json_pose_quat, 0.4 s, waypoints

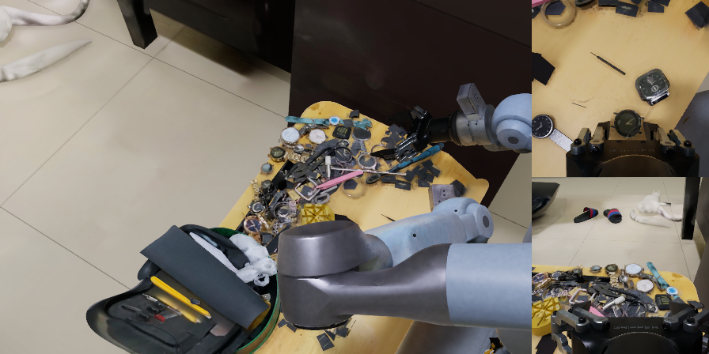R 423 -187 132, 81 16 -57, 17 -98 -4, 103. L 237 -38 18, 16 -23 -96, -83 -55 -1, 46. Camera 181 600 1149, 31 -46 -83, -83 -56 0
{"right": {"position": [0.423, -0.187, 0.132], "rotation": [0.058, -0.883, -0.066, -0.462], "gripper": 0.103}, "left": {"position": [0.237, -0.038, 0.018], "rotation": [0.065, 0.871, -0.470, 0.129], "gripper": 0.046}}

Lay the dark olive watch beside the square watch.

{"left": {"position": [0.234, -0.039, 0.016], "rotation": [0.067, 0.870, -0.472, 0.128], "gripper": 0.007}}
